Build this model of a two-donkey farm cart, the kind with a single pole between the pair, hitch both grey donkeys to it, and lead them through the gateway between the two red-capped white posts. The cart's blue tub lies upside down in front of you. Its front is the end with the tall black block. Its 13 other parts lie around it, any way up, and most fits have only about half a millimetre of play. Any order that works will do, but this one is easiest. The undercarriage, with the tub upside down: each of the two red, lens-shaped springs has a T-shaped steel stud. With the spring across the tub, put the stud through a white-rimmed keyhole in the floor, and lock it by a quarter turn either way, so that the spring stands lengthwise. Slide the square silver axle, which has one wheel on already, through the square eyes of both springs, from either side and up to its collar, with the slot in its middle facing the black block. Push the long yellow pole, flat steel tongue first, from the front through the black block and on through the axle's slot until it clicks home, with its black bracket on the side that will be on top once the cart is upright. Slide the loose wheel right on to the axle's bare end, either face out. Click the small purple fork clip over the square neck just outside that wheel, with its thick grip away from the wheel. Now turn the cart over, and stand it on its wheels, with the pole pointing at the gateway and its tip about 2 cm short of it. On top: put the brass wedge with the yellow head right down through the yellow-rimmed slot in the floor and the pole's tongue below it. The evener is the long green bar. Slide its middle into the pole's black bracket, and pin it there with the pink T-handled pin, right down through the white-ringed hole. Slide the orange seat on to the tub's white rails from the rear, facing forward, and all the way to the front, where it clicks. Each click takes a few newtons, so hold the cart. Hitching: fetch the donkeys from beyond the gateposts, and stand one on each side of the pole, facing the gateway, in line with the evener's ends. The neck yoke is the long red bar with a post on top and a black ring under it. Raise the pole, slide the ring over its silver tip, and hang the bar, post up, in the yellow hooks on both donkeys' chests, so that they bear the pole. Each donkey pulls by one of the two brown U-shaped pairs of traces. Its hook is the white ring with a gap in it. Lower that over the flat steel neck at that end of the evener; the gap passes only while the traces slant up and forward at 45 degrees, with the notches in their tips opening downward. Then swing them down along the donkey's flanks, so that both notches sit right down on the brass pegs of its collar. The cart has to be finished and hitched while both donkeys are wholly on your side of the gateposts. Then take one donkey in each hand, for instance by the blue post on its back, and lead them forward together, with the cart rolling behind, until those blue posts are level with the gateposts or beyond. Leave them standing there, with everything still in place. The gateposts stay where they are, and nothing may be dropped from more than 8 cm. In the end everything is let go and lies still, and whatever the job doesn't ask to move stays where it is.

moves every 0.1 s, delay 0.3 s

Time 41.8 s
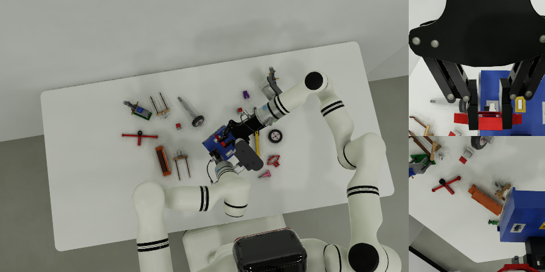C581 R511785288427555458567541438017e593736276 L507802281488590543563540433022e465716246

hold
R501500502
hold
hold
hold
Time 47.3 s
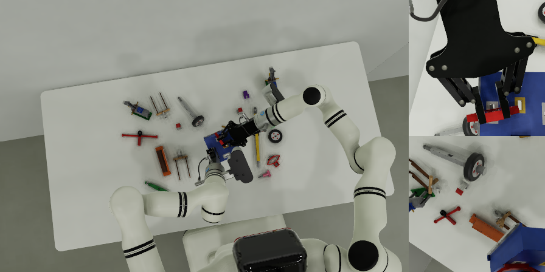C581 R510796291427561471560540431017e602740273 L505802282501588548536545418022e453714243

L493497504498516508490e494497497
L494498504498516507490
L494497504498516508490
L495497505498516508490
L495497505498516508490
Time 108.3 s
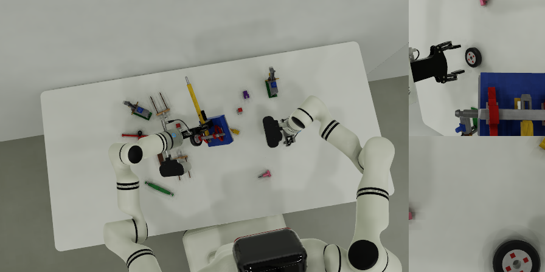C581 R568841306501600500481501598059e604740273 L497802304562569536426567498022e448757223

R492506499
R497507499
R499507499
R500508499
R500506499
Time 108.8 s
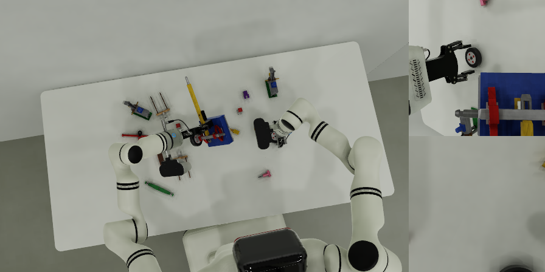C581 R562843305501600500480501598059e599742273 L497802304562569536426568498022e448757223

R500506499
R499506499
R499504499500500501460
R499502499500500501460
R500501500500500500460
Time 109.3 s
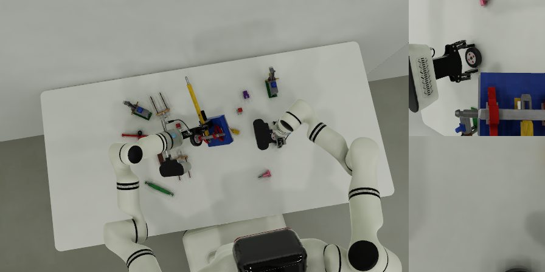C581 R562846305501600500480500598059e598744272 L497802304562569536426568498022e448757223

R500500500500500500460
R500500500500500500460
hold
hold
hold
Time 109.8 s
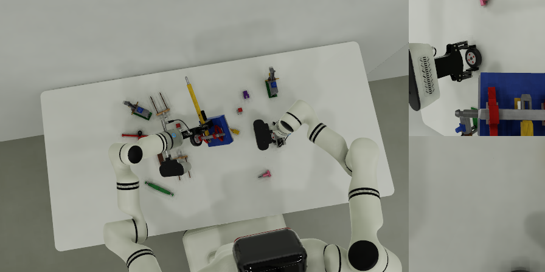C581 R562847304500600500480500598052e598744272 L497802304562569536426568498022e449758223

hold
R499486500 L513502502499499493490
R498471500500499501490 L526504504498498485490
R491463501500497504490 L530505504497498484490
R487464500499496506490 L527503503497499486490
R486467499499496506490 L524501504498499488490
R485467500500496506490 L515500502499500493490
R483466499500496507490 L506500501
R483466499500496508490 L502499500
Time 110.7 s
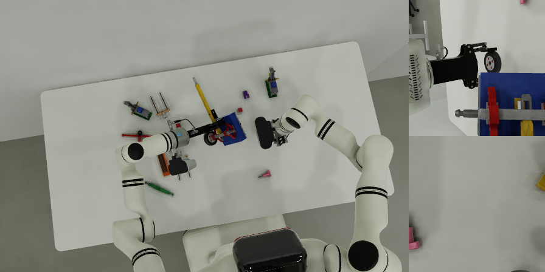C581 R558833304494600498476500597052e603737274 L508804306575555536443582493022e453760224

R484466499500495507490
R484466499500495507490
R483466499500496508490
R483467499500496508490
R481467499501495509490
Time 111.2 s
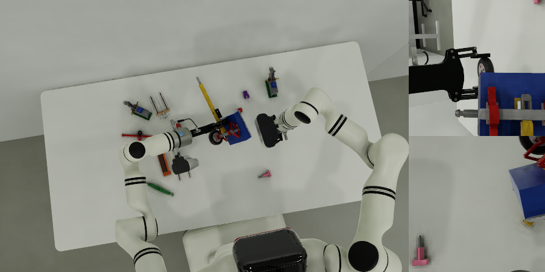C581 R550817303482598497469497595052e607731275 L510804306578552536447584493022e455760225

R480468499501495509490
R479471498501494510490
R476472497501493511490 Le494498499
R477475497501495510490 Le494498499
R479478498501496509490 L497498503
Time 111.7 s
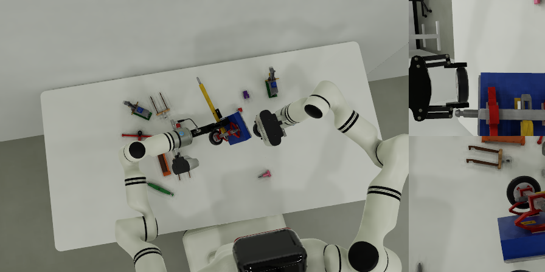C581 R541801302467594495462491592052e610726275 L511804306578552536447584493022e455760225

R481480498501495509490
R484483499501496508490
R488487499501498506490
R490490498501498505490
R493493498500498503490
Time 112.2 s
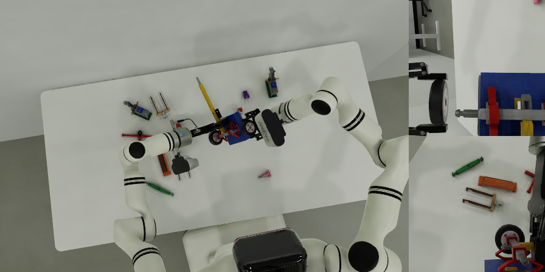C581 R530790301452588493456483588052e610725275 L510804306578552536447584493022e454759225

R494498499
R493502499
R493504498500499501490
R494504499
R495505499
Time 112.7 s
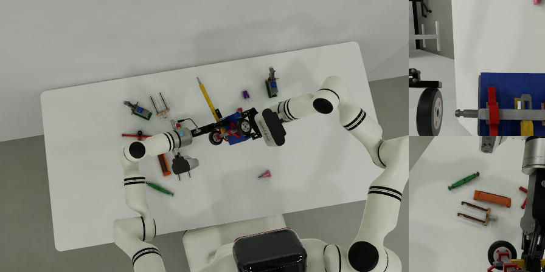C581 R526787301448585493455480587052e610726275 L510804306578552536447584493022e453759225

R495504499
R497501499
R498500499
hold
hold
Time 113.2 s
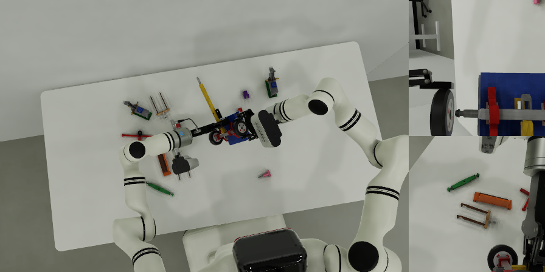C581 R524789300447584492454479587052e609727275 L510804306578552536447584493022e453759225

hold
R499499498501500500490
R499500497502500499490
R499502498
R498503499
R497504499
R497504499
R496506499
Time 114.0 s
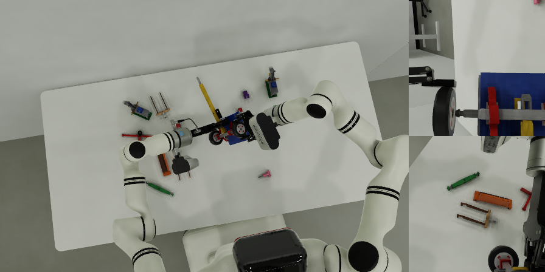C581 R523789300448585494454478586052e609727275 L510804306578552536447584493022e453759225

R496507500
R496505499
R497505499
R496506500
R497505499
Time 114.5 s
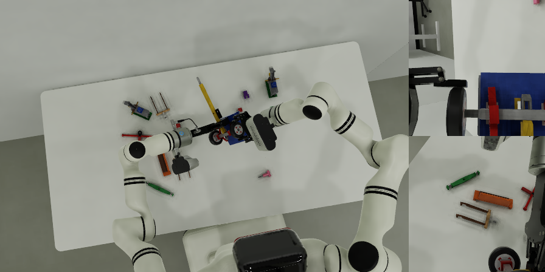C581 R522792299448585494454478586052e608729275 L510804306578552536446584493022e453759225

R497504499
R497504500
R498503500
hold
hold
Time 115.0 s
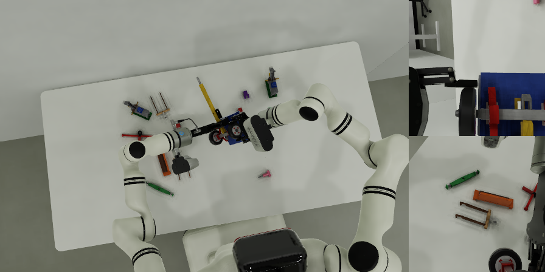C581 R520794299448585494454478586052e607730275 L510804306578552536446584493022e453759225

hold
R499500500500500500514
R499500500500500500509
R500500499500500500508
hold
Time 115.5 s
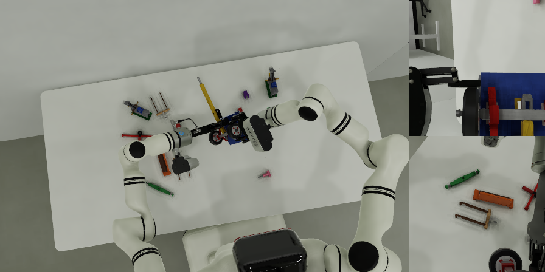C581 R520795299448585494454478586052e606731275 L510804306577552536446584493022e453759225

hold
hold
hold
R507488501
R514476501
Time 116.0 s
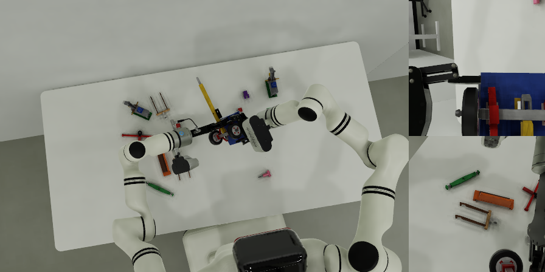C581 R520795299448585494454478586059e606730275 L510804306578552536446584493022e453759225

R515473502
R514476502
R514493507499508499473 L502502489503504507490
R514509512499515498473 L503505478506508513490
R516519513499517497482 L503508472506510515490
R516518513498518497500 L501509473506510516490
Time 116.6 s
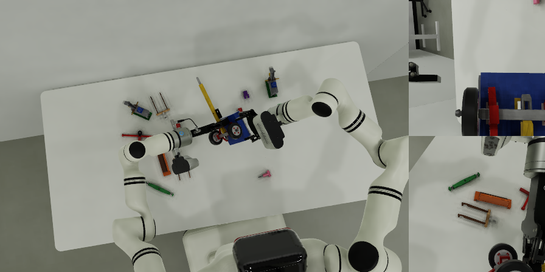C581 R526786300448585495457479588055e611726275 L511804306577553535445583495022e453759224

R516517513498518497500 L502506475506510515490
R516517513499518498500 L501507475505510515490
R516518513500518499500 L502507475505512515490e491497497
R516518513500518499500 L502506475505512514490e492495500
R516518513499518499500 L500505477505512514490
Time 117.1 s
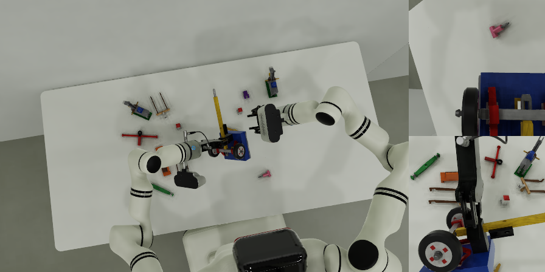C581 R534793307452588508487484598033e617727272 L514806292567569528426566515022e451762219

R515517513500518500500 L502505476504513514490
R515518513500518501500 L502505476504514514490
R514518511500518501500 L503504476504514513490
R512520511500518502500 L502505479504514513490
R507520510501517502500 L501505483504515512490
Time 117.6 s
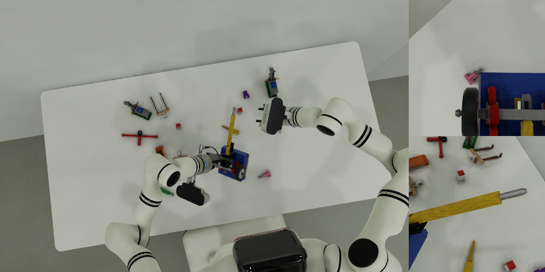C581 R542802315459588523521485597033e621730269 L516809278553582519418544538022e449761220

R503522509500518502500 L500505489505515511490
R498522507501517503500 L498506493506515511490
R497524507501517504500 L497506498506516511490
R498524507501517504500 L496506500506516510490
R498524508502518504500 L495506502506516509490
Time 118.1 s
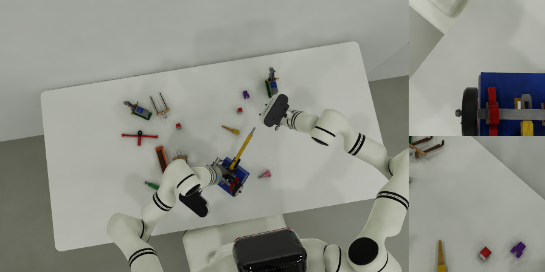C581 R547813321466587536554486583033e621738267 L517812268539591512425524562022e450757225

R498524507502518504500 L494507501505516509490
R498525506502517505500 L495507502505515510490
R498524507502517505500 L495506502505516510490
R498524506502517506500 L496506501504517509490
R497524507502517506500 L495507501503516509490
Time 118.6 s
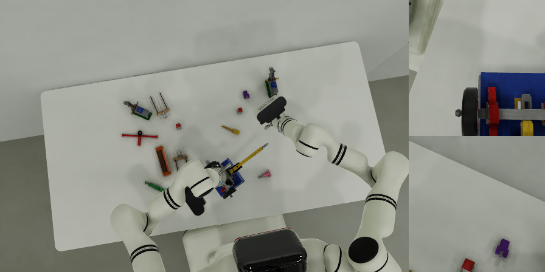C581 R546824326474583550579490560033e615751263 L516816266526596511445506583022e453753230

R498524507503517507500 L496507501503516509490
R497521507503515507500 L497506501502515508490
R498515503502509504500 L498503502502509505490
R498506501501503501500 L497504501501510506490
R498501499 L496506501501515508490
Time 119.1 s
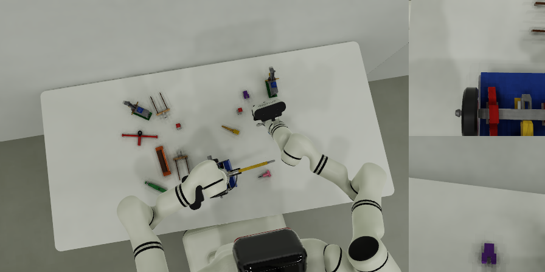C581 R546836330482577561595498531033e607763256 L514819266514599509473495596022e457749234

L496506501501517509490
L496506500501517509490
L496506500500517509490
L496507500500517509490
L497506501500516509490
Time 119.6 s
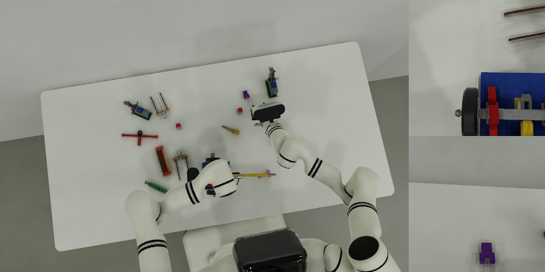C581 R546838331484576562596499526033e604766254 L512822265503600508499492600022e462746238

L497506501499516508490
L498503501499510505490
L497504501499510505490
L496506501498514507490
L498504501499509505490
